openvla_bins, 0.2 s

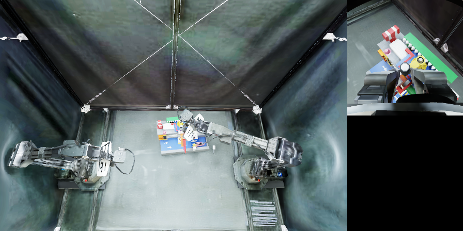R 49 65 1074, -56 1 83, 56 -73 39, 16. L -285 231 952, 27 42 87, 0 -90 44, 0. Camera 1219, 3 -43 -90

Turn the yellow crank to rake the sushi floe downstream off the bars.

116 127 129 128 128 128 38 128 128 128 128 128 128 0
